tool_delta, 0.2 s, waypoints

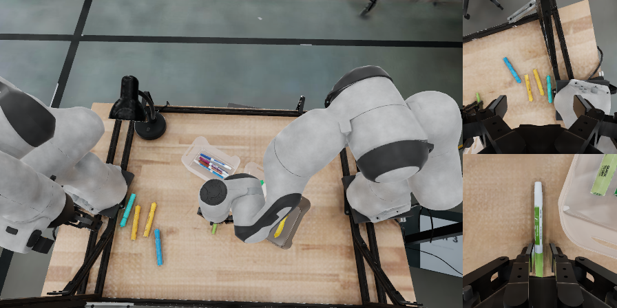R -26 1023 215, 1 100 0, 97 -1 -23, 20. L -343 692 140, 0 100 -1, -95 0 31, 85. Camera 1043, 2 91 42, 100 -2 0

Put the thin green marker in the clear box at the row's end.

R498497505501500500480 L500500500500500500500
